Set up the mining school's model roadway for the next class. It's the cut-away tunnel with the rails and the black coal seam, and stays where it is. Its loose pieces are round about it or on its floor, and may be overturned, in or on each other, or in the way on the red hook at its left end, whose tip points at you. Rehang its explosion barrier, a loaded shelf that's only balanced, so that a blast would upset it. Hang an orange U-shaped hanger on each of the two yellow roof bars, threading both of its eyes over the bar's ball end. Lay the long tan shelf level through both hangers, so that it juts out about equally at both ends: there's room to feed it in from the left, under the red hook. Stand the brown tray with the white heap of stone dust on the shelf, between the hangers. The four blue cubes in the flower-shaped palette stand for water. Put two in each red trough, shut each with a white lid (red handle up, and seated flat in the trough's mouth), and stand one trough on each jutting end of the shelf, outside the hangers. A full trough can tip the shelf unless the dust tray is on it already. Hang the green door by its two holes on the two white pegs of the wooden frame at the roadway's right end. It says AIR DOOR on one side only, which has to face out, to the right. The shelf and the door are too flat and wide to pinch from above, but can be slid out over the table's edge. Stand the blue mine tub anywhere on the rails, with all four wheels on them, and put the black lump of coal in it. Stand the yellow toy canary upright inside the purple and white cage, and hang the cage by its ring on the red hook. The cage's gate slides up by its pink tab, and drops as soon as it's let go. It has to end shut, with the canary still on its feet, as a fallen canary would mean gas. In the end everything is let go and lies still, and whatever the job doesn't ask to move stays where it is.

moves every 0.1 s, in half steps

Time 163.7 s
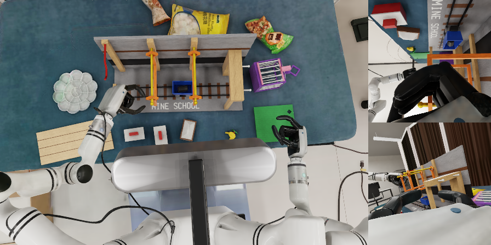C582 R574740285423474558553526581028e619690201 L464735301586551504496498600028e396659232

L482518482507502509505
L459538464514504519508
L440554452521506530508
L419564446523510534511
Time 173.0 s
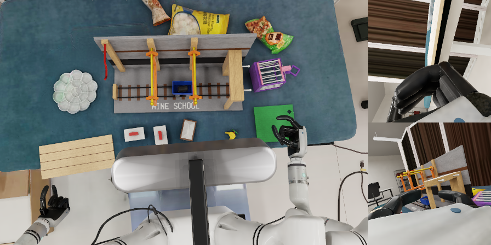C582 R574740285423474558553526581029e619690201 L373779228473505596511599498036e385672188

L483510510506522525500
L490504521505514516500
L491502527503506508500
L496498522
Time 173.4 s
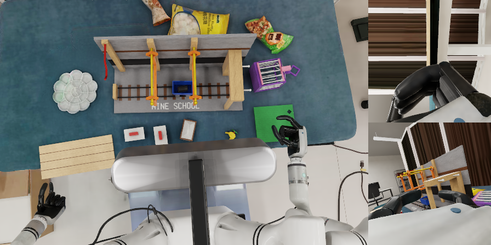C582 R574740285423474558553526581029e619690201 L370781230482501598500600499036e386675188

L499496514
L501498506
L501498506
L501496506
L499496506
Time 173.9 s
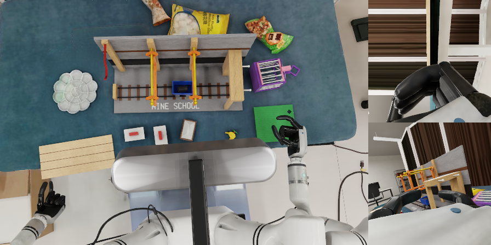C582 R574740285423474558553526581029e619690201 L371780231482500598500600500035e386675188

L499498506
L500498504
hold
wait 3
L496498524
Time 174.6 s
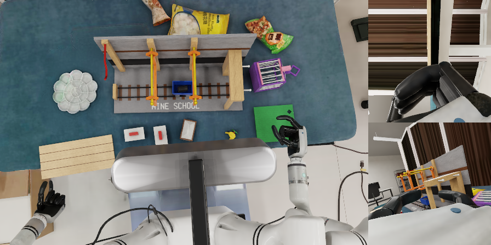C582 R574740285423474558553526581029e619690201 L370780232482500598500600500035e386675189

L494498548
L492498547
L491500533
L493502513
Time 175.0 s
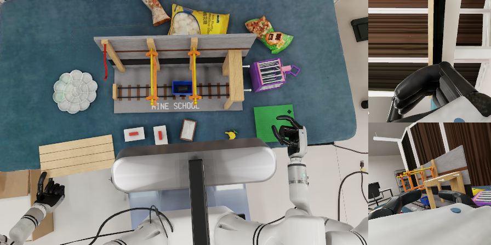C582 R574740285423474558553526581029e619690201 L369780241482499598500600501035e385675194

hold
L501504494498500498467
L500504496498500498467
L502500500
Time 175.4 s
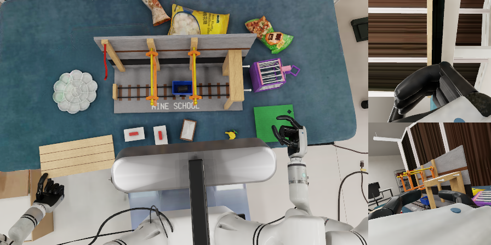C582 R574740285423474558553526581029e619690201 L369780241482500598500600500005e385675194

hold
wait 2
L500486496
L501474492
L497458488
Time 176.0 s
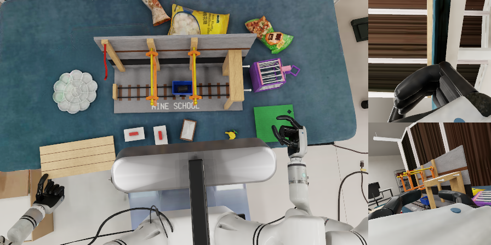C582 R574740285423474558553526581029e619690201 L370777240483500599501600500005e385672194

L493448485
L491464489
L492486497
hold
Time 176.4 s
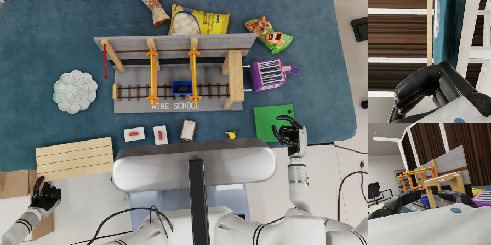C582 R574740285423474558553526581029e619690201 L370771238483500598501600500005e384666193

hold
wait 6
L503492512
L508484525500502498499
L517466560500506496499
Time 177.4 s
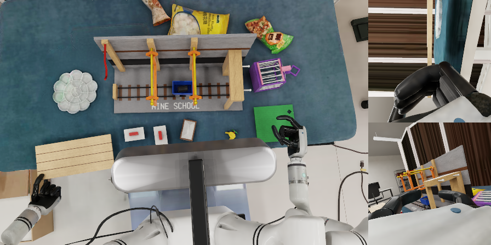C582 R575740285423474558553526581029e619690201 L371769242483500598502600500005e384663196

L525454581501508494499
L531444601500510496499
L534444608498510496499
L540446614500510498499
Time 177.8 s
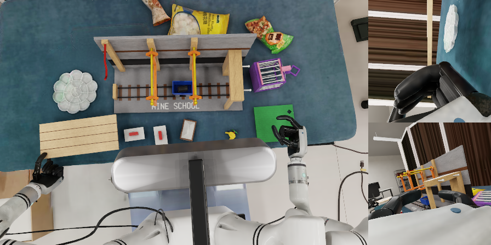C582 R575740285423474558553526581029e619690201 L377759262487501599506600499005e385652208

L546448613500512500499
L550452611498510500499
L552452613500510502499
L558456610501510506499
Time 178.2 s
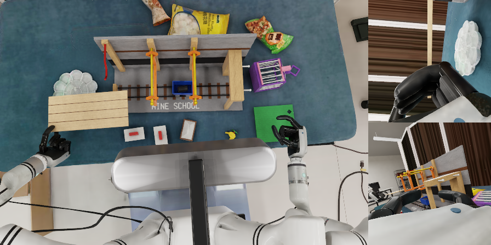C582 R575740285423474558553526581029e619690201 L387749284493502600506600499005e392644222

L562460608501508508499
L561464598501506506499
L560466588503506508499
L545480558501504506499
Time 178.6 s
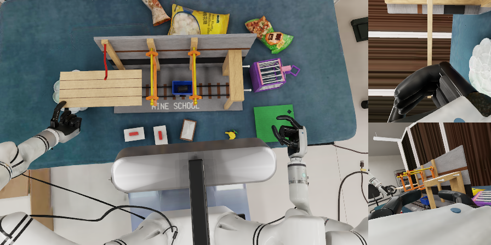C582 R575740285423474558553526581029e619690201 L398742303496500600501600500005e400638231

L535490539502502504499
L514498517
L507500507
hold
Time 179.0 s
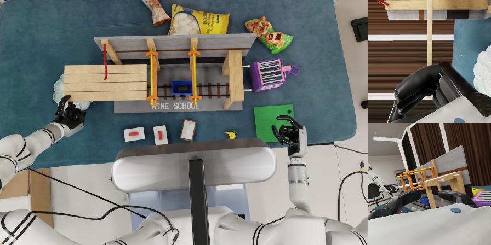C582 R575740285423474558553526581029e619690201 L401741307496499600499600501005e402637233

hold
hold
hold
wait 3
L512500499500500498499
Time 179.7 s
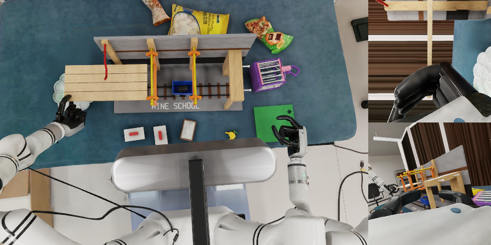C582 R575740285423474558553526581029e619690201 L401741307496500600499600500005e402637234

L524500498
L540500500
L544498502
L556498501
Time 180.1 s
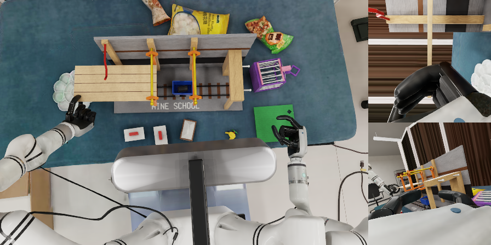C582 R575740285423474558553526581029e619690201 L411741307498499600500600501005e400639232

L564498502
L544500498
L544502498
L548504498
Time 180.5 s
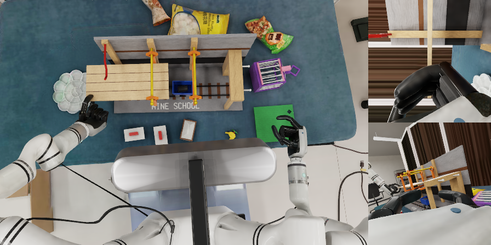C582 R575740285423474558553526581029e619690201 L421741307496500600500600500005e394645226

L556500501
L530502499
L524500500
L526500500
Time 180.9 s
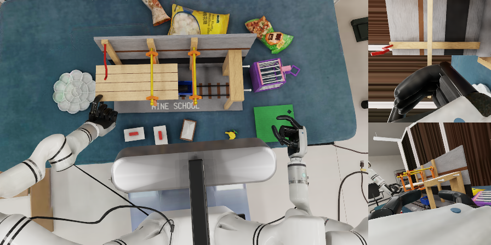C582 R575740285423474558553526581029e619690201 L428741307496500600500600500005e394649227

L530500501
L526498502
L520498502
L518498502
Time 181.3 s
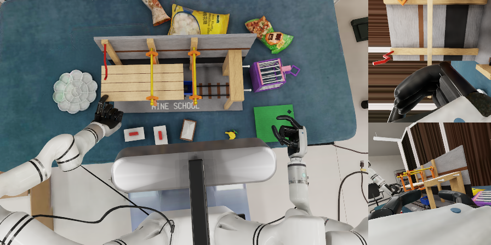C582 R575740285423474558553526581029e619690201 L432741307496500600500600500005e394651229

L516498501
L518498504
L518498504
L512498501
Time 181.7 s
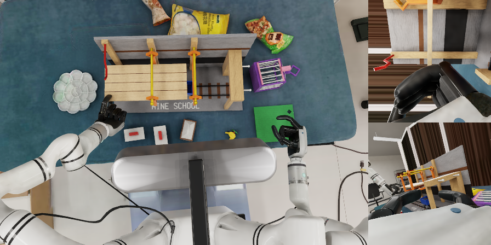C582 R575740285423474558553526581029e619690201 L435742307496500600500600500005e395652230

L506498501
hold
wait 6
L512500501
L526500502
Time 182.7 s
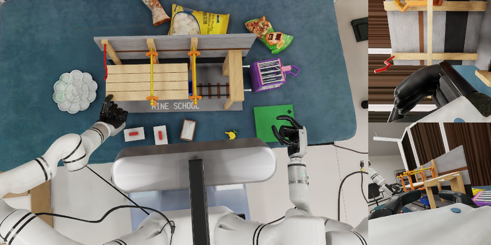C582 R575740285423474558553526581029e619690201 L437741308496500600500600500005e396653231

L548500502
L558500501
L566500500
L562500502
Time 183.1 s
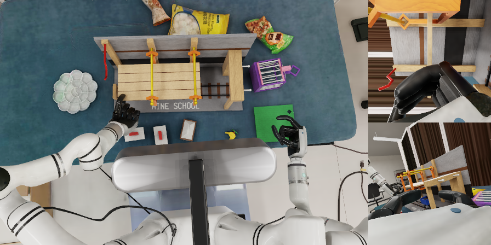C582 R575740285423474558553526581029e619690201 L448741308496500600500600500005e400657237

L540500502
L532502501
L528502501
L534500501
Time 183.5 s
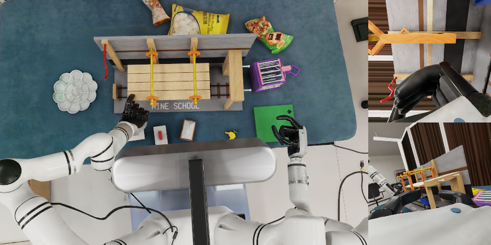C582 R575740285423474558553526581029e619690201 L455741308496500600500600500005e404659241

L526500500
L516500501
L508506501
L504510502
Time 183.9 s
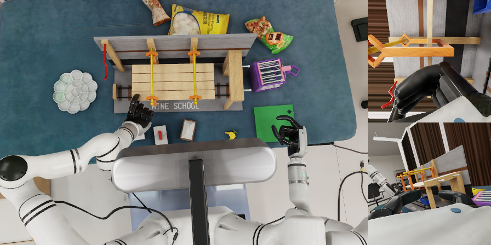C582 R575740285423474558553526581029e619690201 L459742308496499600501600501005e406661242

L504514500
L502512500
L500514498
L498514500
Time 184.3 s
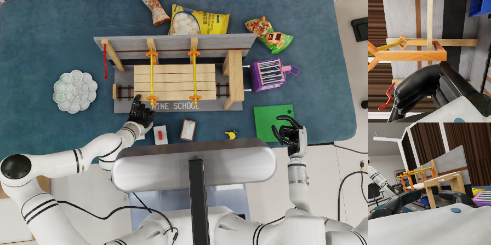C582 R575740285423474558553526581029e619690201 L460744309497499600501600501005e407663243

L496512500
L496506500
L496504498
L496504498
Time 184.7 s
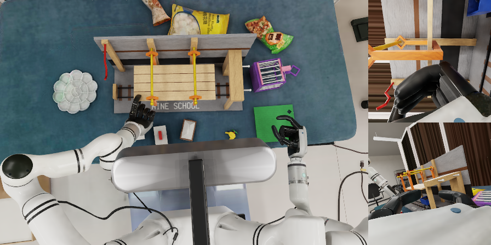C582 R575740285423474558553526581029e619690201 L459745309496499600500600501005e407663243

L498504498
hold
hold
L498500500500500500529
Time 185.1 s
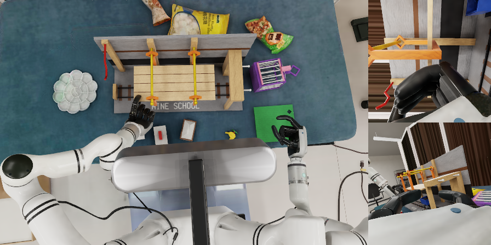C582 R575740285423474558553526581029e619690201 L459745308496499600500600501008e407663243

L498500500500500500529
L498500500500500500516
L498500500500500500505
hold
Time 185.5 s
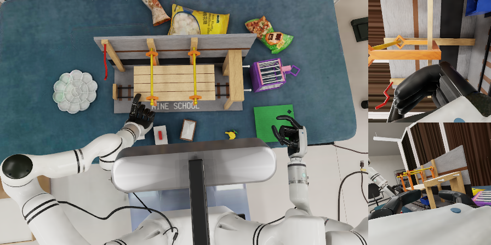C582 R575740285423474558553526581029e619690201 L459745308496500600501600500023e407664243

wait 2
L501500490
L502498480
L501500462
L501500448
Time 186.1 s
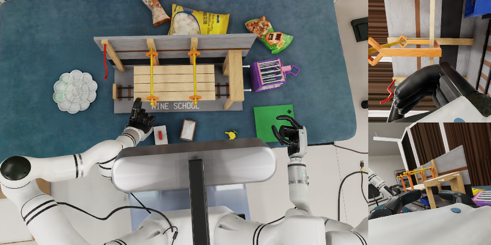C582 R575740285423474558553526581029e619690201 L459745303496499600501600501023e406664242

L500502454
L501504466
L499502484
L501502494
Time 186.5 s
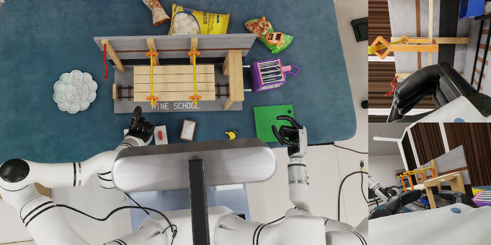C582 R575740285423474558553526581029e619690201 L460745297497499600501600501023e404666240

hold
hold
R492502501500496496500 L496502498499498494500
R482504502499492490500 L491502493497494488500
R459506504500484480505 L479502490492488477500
